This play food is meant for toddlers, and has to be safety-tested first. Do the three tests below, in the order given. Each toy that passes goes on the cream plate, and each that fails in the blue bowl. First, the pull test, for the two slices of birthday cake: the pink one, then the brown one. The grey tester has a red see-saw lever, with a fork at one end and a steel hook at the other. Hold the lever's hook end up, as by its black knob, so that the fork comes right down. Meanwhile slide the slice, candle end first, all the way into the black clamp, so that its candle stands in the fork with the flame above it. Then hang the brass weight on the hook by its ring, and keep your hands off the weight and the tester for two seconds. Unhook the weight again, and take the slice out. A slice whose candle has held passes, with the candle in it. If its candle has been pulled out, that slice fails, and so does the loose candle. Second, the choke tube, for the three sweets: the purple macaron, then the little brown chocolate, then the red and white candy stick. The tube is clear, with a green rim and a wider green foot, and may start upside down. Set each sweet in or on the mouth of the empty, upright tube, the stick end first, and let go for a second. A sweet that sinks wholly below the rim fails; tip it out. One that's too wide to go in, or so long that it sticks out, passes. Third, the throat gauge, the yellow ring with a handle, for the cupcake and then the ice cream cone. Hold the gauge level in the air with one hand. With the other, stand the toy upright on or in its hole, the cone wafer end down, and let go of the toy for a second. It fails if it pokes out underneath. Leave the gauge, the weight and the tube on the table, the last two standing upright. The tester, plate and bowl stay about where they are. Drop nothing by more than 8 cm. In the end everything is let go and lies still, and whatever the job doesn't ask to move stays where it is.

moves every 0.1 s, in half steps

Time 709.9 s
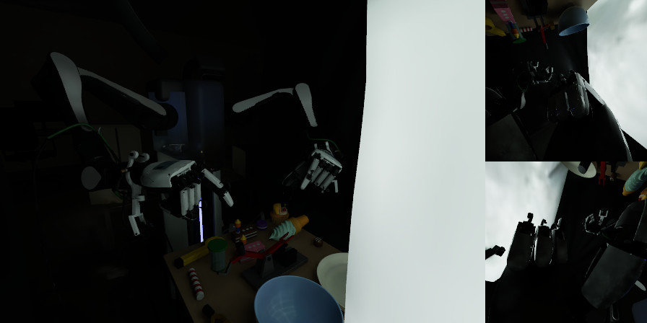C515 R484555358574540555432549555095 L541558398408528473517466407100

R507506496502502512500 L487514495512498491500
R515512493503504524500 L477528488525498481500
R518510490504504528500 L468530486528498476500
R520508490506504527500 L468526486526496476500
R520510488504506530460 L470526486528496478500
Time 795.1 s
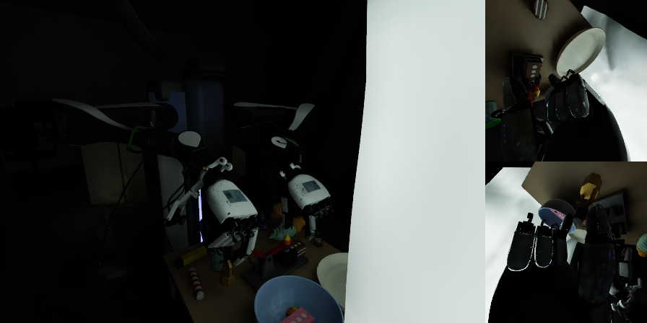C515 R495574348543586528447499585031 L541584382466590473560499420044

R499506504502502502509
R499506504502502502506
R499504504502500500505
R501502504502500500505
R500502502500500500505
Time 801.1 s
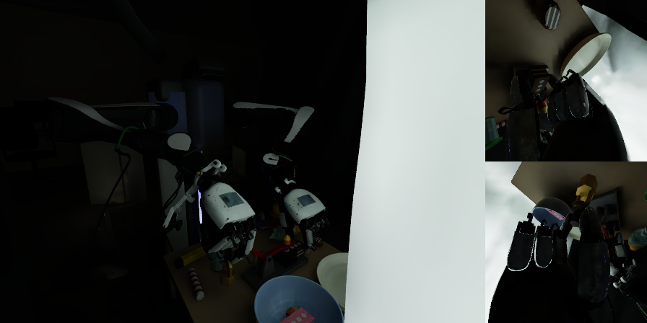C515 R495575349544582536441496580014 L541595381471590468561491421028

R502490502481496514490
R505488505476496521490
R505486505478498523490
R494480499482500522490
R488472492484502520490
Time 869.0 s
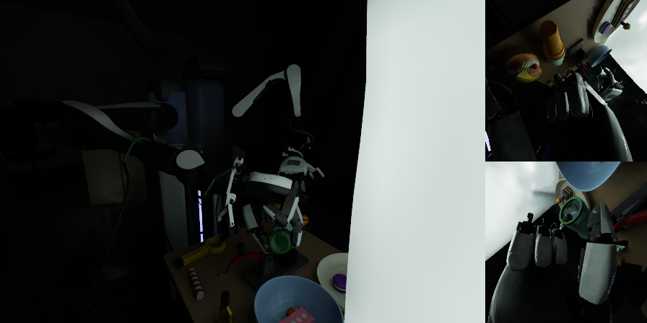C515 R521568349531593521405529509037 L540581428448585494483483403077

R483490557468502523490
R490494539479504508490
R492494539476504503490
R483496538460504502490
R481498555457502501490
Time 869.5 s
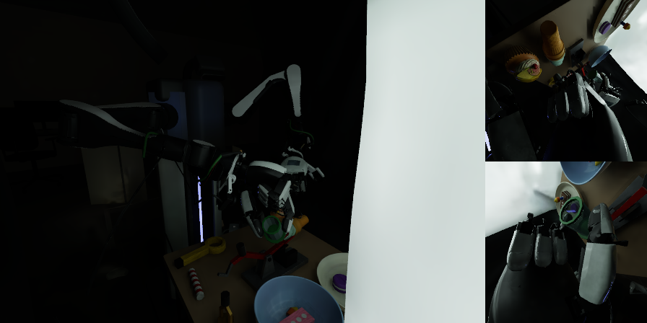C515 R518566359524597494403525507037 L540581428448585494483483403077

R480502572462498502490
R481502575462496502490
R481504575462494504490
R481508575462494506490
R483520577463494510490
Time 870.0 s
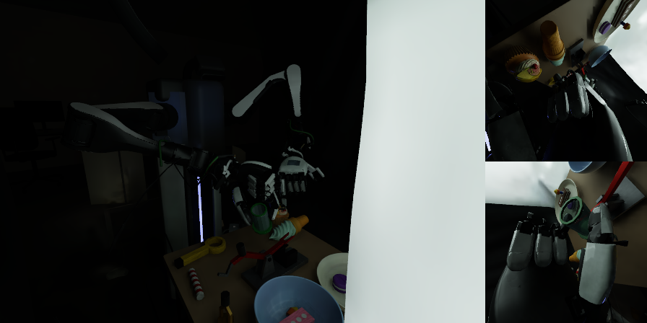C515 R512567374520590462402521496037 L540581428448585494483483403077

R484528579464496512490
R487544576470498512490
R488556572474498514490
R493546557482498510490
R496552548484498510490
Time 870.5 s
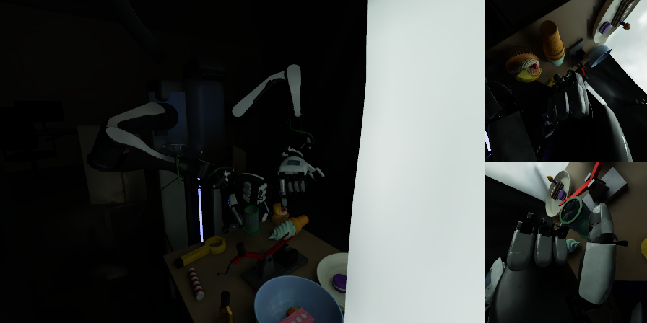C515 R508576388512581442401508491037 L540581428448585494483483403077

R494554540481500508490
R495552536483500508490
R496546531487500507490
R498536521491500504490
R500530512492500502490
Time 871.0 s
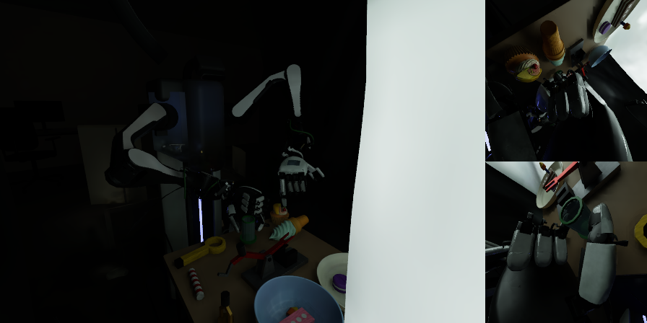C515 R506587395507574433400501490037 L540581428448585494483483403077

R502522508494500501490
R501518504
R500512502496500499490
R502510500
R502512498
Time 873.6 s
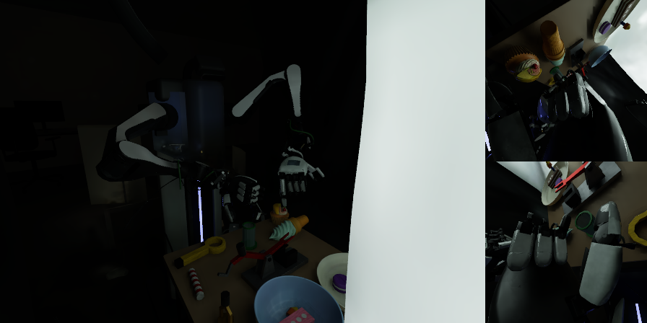C515 R503579397510577437401500484047 L540581428448585494483483403078

R439470435517490513490
R433478426516494517500
R446478436509496514500
R448480435510496518500
R445490440517496525500
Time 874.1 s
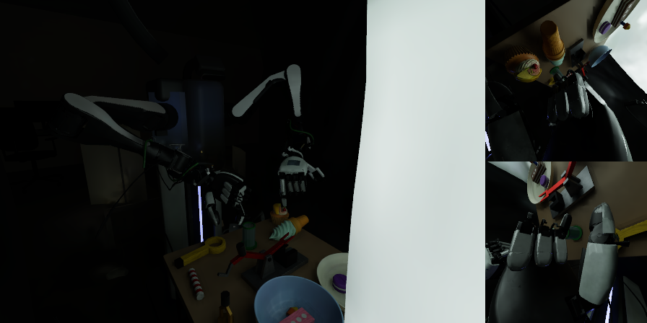C515 R491577386502588452404488475041 L540581428448585494483483403078

R447490440519492525500
R453488440520490518500
R458494445522490508500
R460498447522492499500
R460508447516490497500
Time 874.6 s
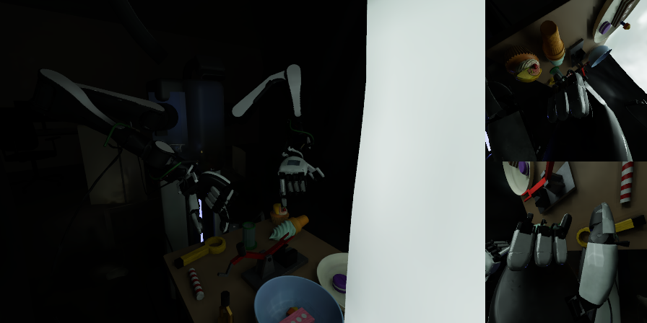C515 R482577377497595469410484460041 L540581428448585494483483403078

R462516453512490491500
R458534458514498487500
R459542462512502487500
R465540469509502492500
R476534481505500495500
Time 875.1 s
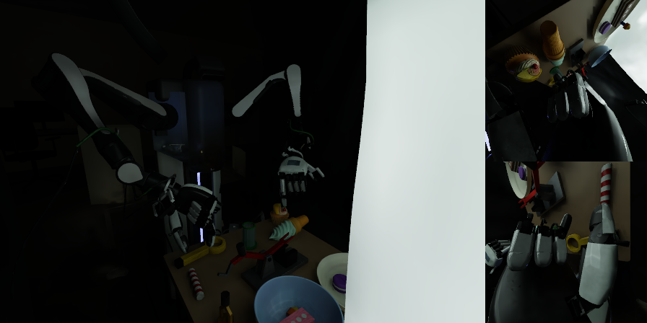C515 R475583368508597475410496456041 L540581428448585494483483403078

R485528487
R488526490504500497500
R490520492
R491518494
R492516493502500498500
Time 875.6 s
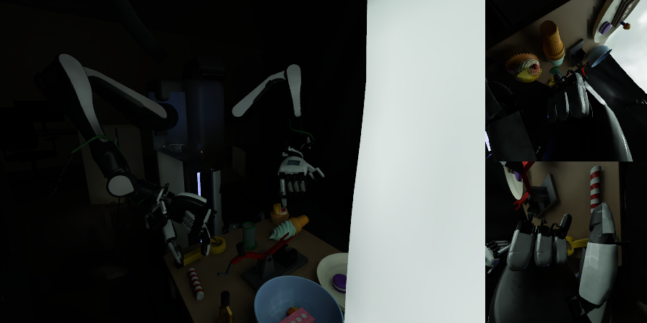C515 R472588366509597477410498456040 L540581428448585494483483403078

R494514493
R492516493
R495514495500502498500
R498508498
R498506502
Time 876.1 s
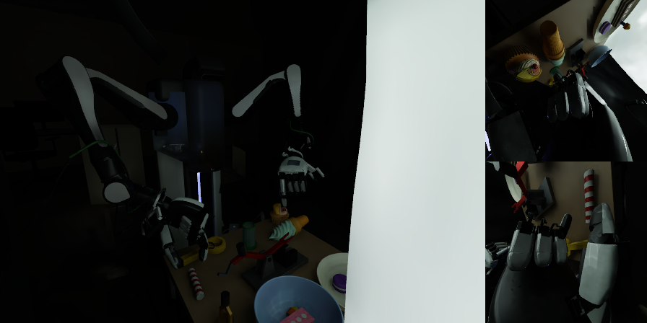C515 R471590364511597476410500457040 L540581428448585494483483403078

hold
hold
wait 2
R502518500
R504532501
R503540504
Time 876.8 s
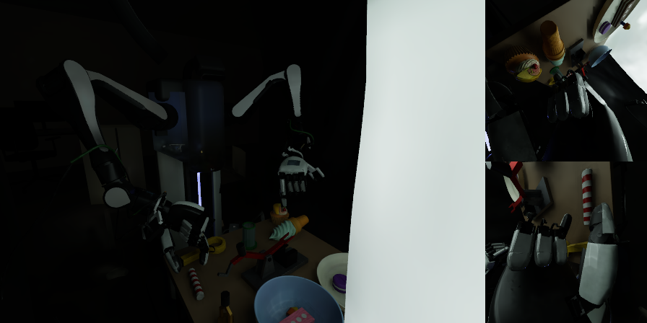C515 R471594364511596476410500457040 L540581428448585494483483403078

R503530505
R503524504
R502520502
R500520500
R502518500
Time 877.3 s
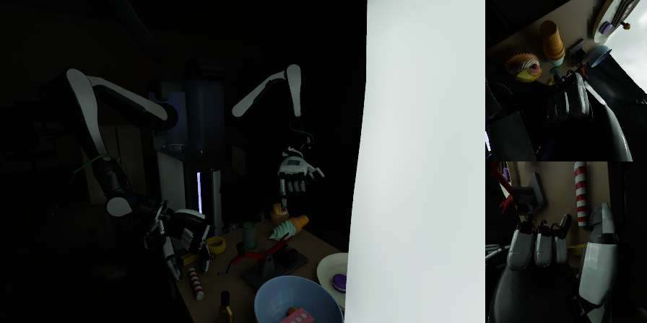C515 R471599364511597476410500457040 L540581428448585494483483403078

R502518500
R502514500
R500512502
R502514502
R500514502502500502462
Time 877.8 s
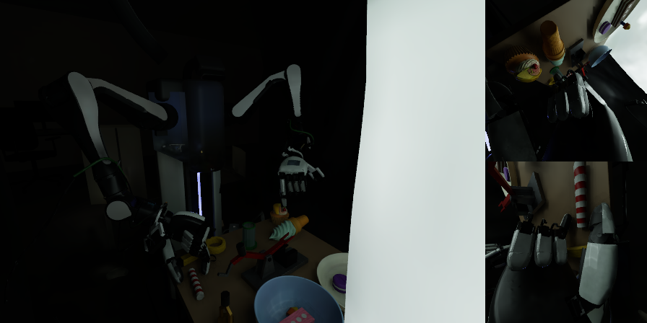C515 R471600363512596475410500456033 L540581428448585494483483403078

R500514502505500503462
R502514508504500501476
R506508511504500499490
R506508511504500501490
R504508511504500501490
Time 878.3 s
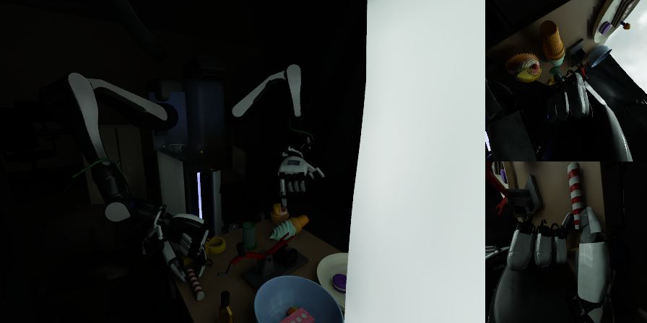C515 R471601362511596476410499457014 L540581428448585494483483403078

R502508510
R502508510
R502508510
R504508509
R504508509
R502508510
R502508510
R502508510
R504508509
R504508509
R502508510
R502508510
R502508510
R504476511
R507444513508502500490
R516420517518508496490
R520408506523516495490
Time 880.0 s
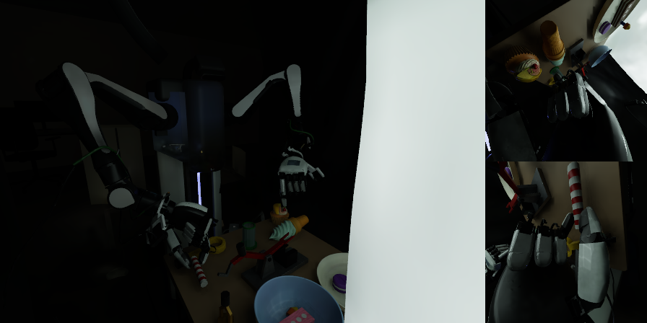C515 R473593367510599489408505461014 L540581428448585494483483403078

R522410506525520495490
R524412507523522493490
R524418509523522491490
R525422511525522491490
R523434514525522493490
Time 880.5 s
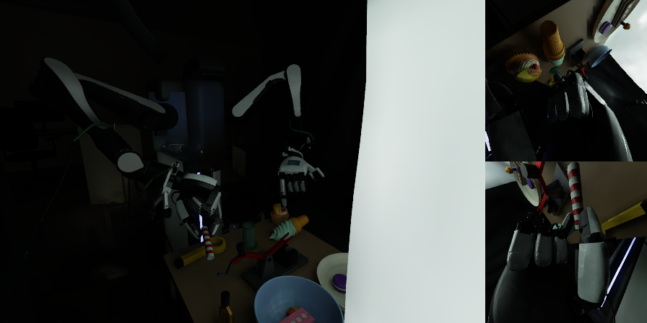C515 R478578372513598512403515480014 L540581428448585494483483403078

R525442511523522493490
R526456515525520495490
R526462515527520494490
R526470517528520496490
R528476517526522499490
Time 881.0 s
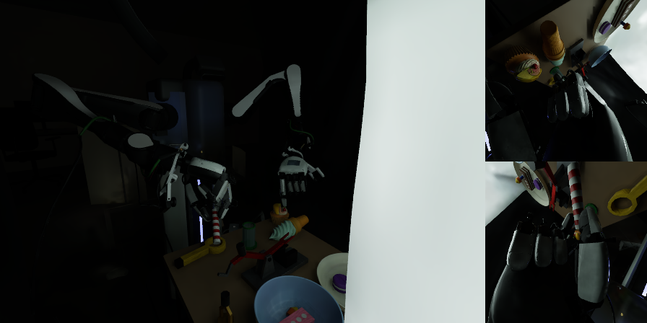C515 R485568377521590538402520507014 L540581428448585494483483403078

R530484518526522499490
R531488520526520499490
R528494525528520498490
R528496525526522499490
R528498525526524499490
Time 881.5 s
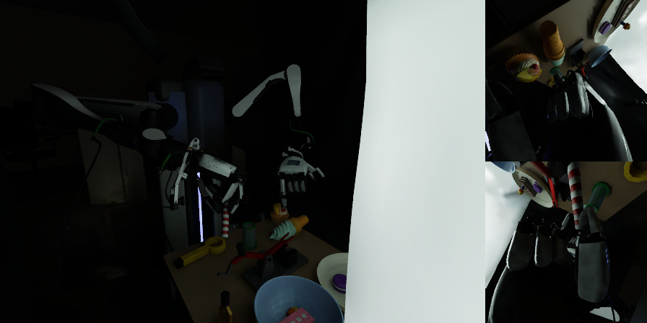C515 R490566381530580552406516529014 L540581428448585494483483403078

R528500527526524497490
R528500525527524492490
R525500523522524489490
R523502520520522490490
R521504522522520489490
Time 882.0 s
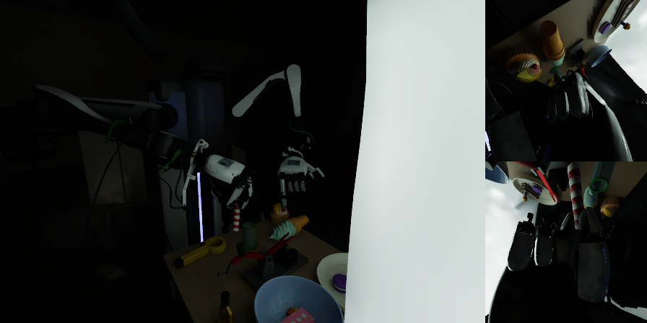C515 R498565387549562562416512553014 L540581428448585494483483403078

R521504524524520489490
R521504522526520488490
R512504516515512495490
R509504514511508496490
R513500516519512492490
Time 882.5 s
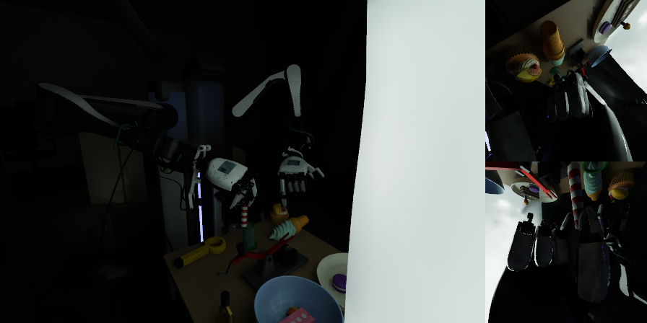C515 R503565392564543564427507568014 L540581428448585494483483403078

R511504514517510492490
R506504509509506496490
R504504507508506498490
R508500509511508496490
R509500512513508493490
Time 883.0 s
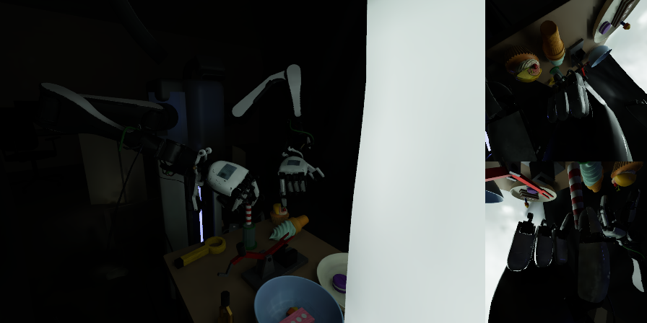C515 R506565394571532563433502574014 L540581428448585494483483403078

R509502512513506493490
R504504511510504498490
R501504506
hold
hold
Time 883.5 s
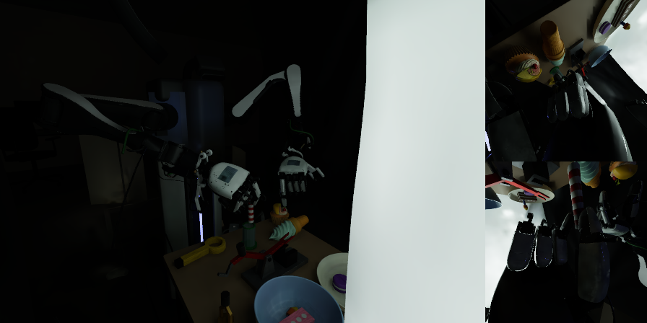C515 R507566396573527563434499575014 L540581428448585494483483403078

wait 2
R496516499501502504490
R492534502500500508490
R494550501501500506490
R498550500
R500542498
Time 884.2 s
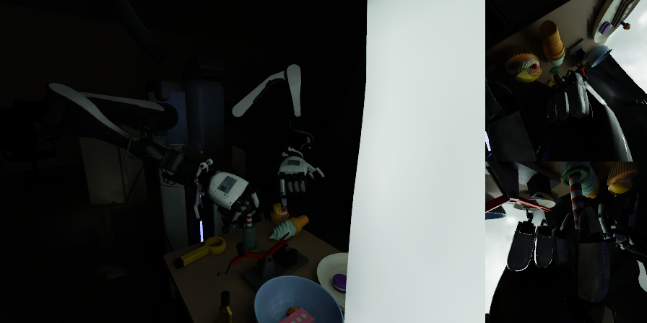C515 R506574396572528563435497576014 L540581428448585494483483403078

R500534498
R500530500
R500528498
R500524498
R502518498
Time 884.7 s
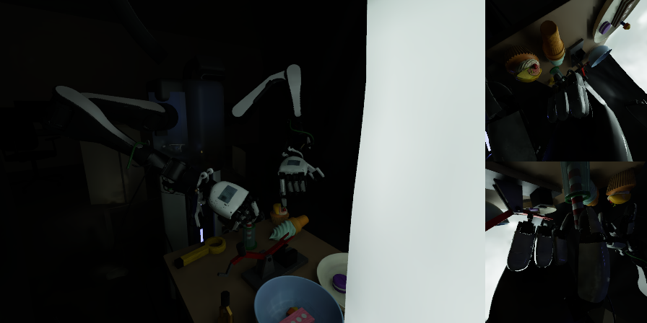C515 R506580396572528563435497576014 L540581428448585494483483403078

R502516498
R500516498
R500518498
R500514498
R500508498498500502531
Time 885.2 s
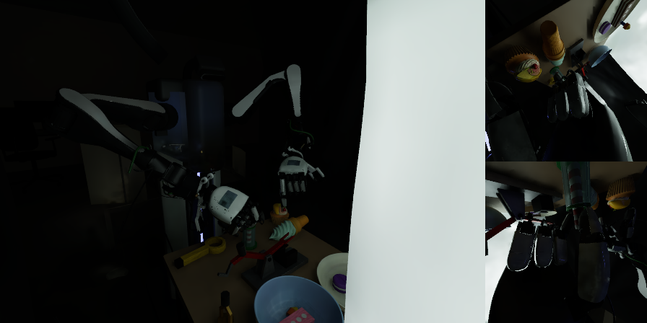C515 R506583396572529563435497576015 L540581428448585494483483403078

R502504498498500500531
R502502498500500500524
R500500498500500500515
R500500498500500500510
R500500498500500500507
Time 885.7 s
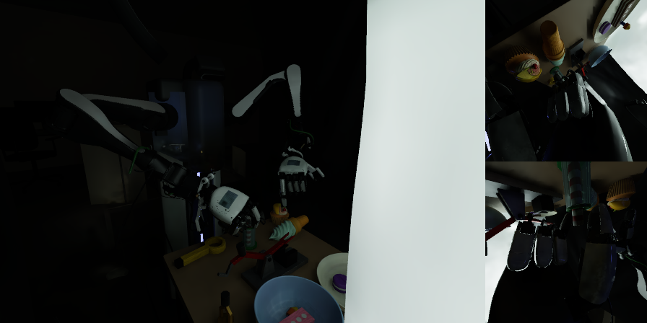C515 R506583396572529563434497576035 L540581428448585494483483403078

R500500498500500500506
R500500498500500500505
R500500500500500500505
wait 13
R500500498
R500500498500500500462
R500502498500500500462
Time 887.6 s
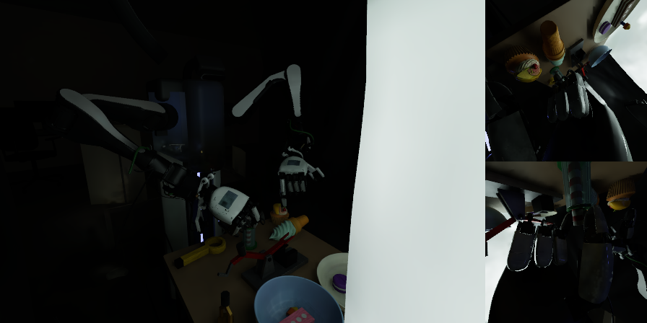C515 R506583396572529563434497575026 L540581428448585494483483403078

R500500498500500500477
R500500500500500500489
R500500500500500500490
R500500500500500500490
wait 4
R500472500
R500444500
R500420500
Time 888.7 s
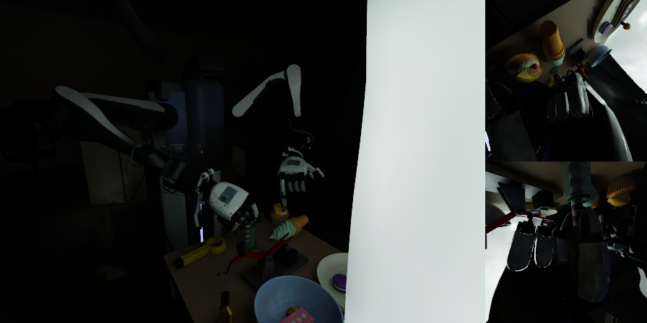C515 R505578396571530563435496576014 L540581428448585494483483403078

R502410500
R500414500
R500418502
R513438495495498497490
R527452490489496498490
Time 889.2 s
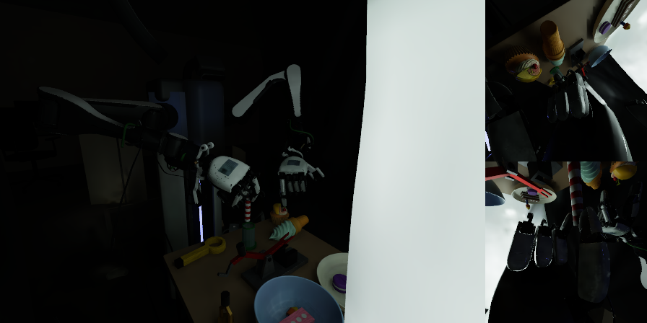C515 R506562394571533563434498575014 L540581428448585494483483403078

R547474482480490504490
R566486474473486506490
R552492485484490501490
R555494489482490504490
R561498479473488510490
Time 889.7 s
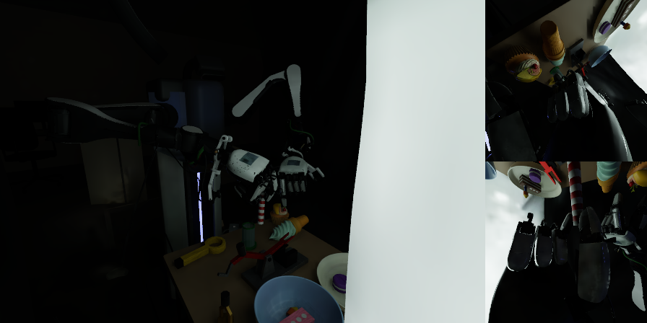C515 R517560388562551560427508568014 L540581428448585494483483403078

R578494473469486509490
R581494475469484509490
R579496477469484509490
R581496477469484509490
R581500477469484509490
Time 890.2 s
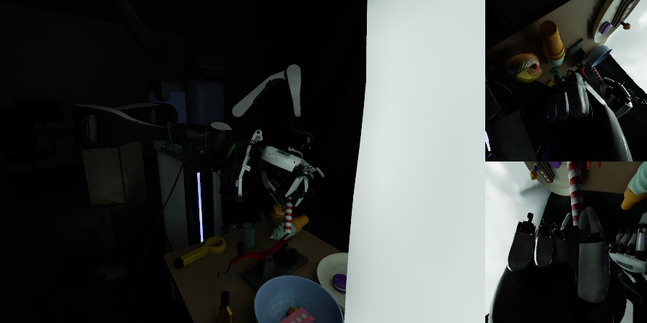C515 R533560379550573548419520555014 L540581428448585494483483403078

R581504479471484508490
R554504493484490503490
R552512493482492504490
R558524482473488508490
R548520486481490506490
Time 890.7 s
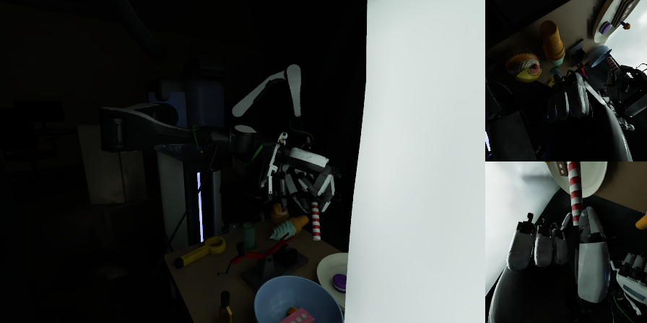C515 R546561372542584535413526543014 L540581428448585494483483403078

R543532493485490507490
R548542486479490508490
R548546486479490508490
R547552490481490508490
R547558490481490508490
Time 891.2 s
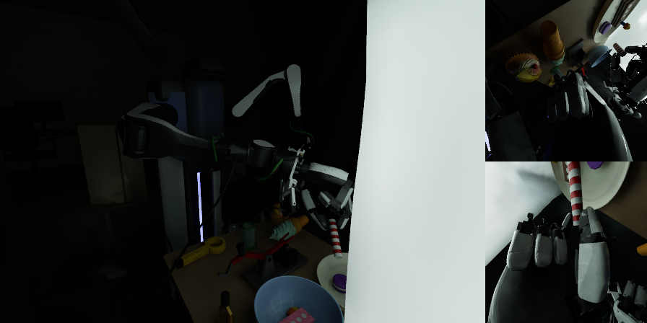C515 R556571367535591522409527531014 L540581428448585494483483403078

R547564488481490508490
R530544498489494506490
R527540501491494506490
R528540498491494504490
R525538495491494504490
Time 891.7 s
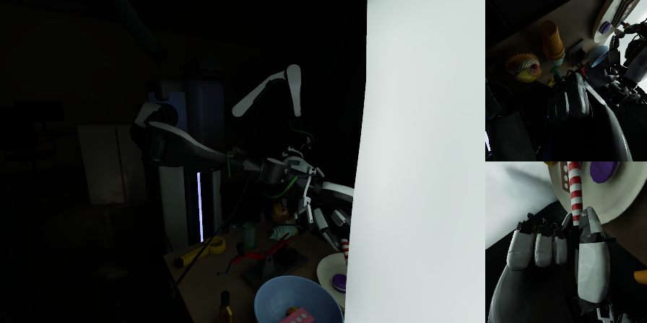C515 R563582364529595514406526524014 L540581428448585494483483403078

R522534497493496504490
R517528503495496503490
R511524504
R505520505
R503518504
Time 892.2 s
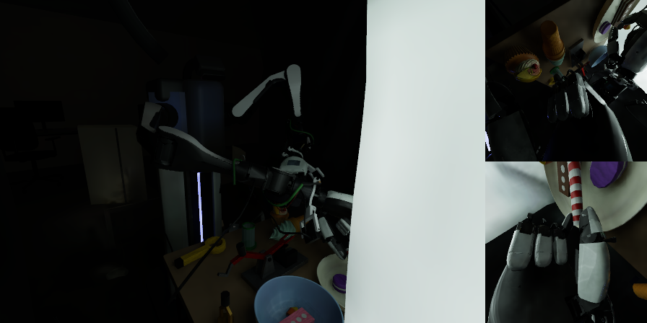C515 R565587364528595511406525521014 L540581428448585494483483403078

R502518502
R502518502498500502490
R503518504
R503514505
R503508505500498502521
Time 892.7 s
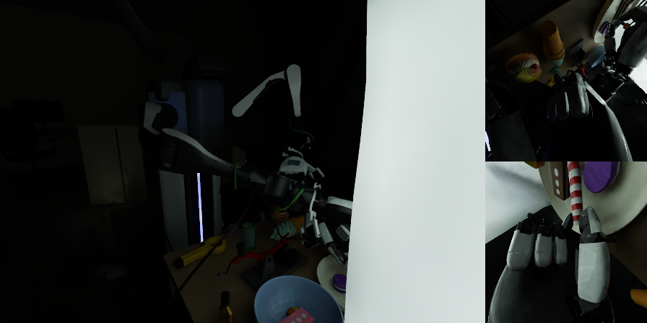C515 R566590364527596510405524521014 L540581428448585494483483403078

R501502504500498502521
R502500502500500500514
R502500502500500500510
R500500502500500500507
R500500502500500500506
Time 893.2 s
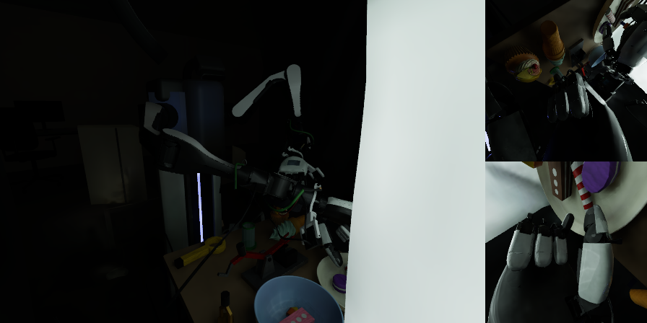C515 R566591364526596511405523521026 L540581428448585494483483403078

R500500502500500500505
R500500502500500500505
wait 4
R498470500 L492528500
R496440501500500498500 L484558499
R498448498 L480550502
R480448494503504495514 L476544503503500505500
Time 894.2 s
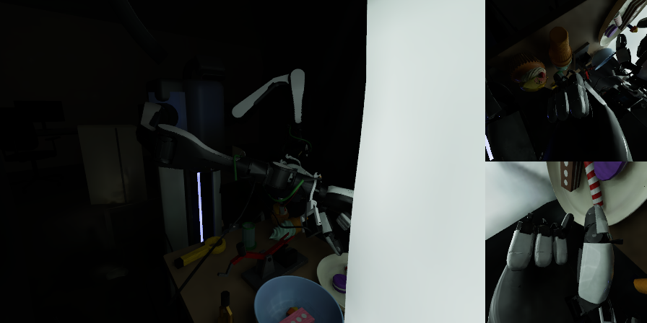C515 R566584365527596511405524520027 L538588428449586494483483403078

R456450495506506499514 L482544500
R451454498508508498511 L484544501
R442458496507510496508 L484534501
R432458496508510498506 L486522501
R424462498510510500505 L494514499
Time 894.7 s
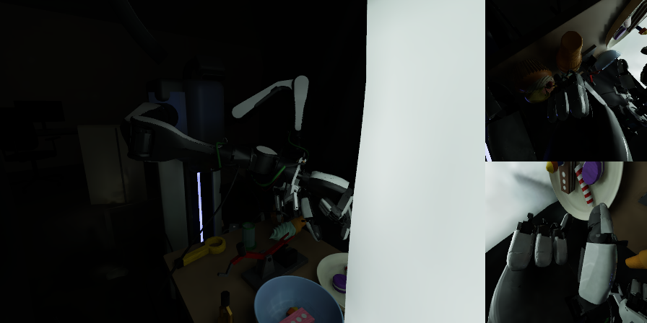C515 R553574367528595516407522528036 L536596428448585494484483403078

R445474493506508499500 L496510501
R443478493506510499500 L498504500500500502460
R431484500510510500500 L500502500500500500460
R421482504512510500500 L502500500500500500460
R442486496506510499500 L500500500500500500460
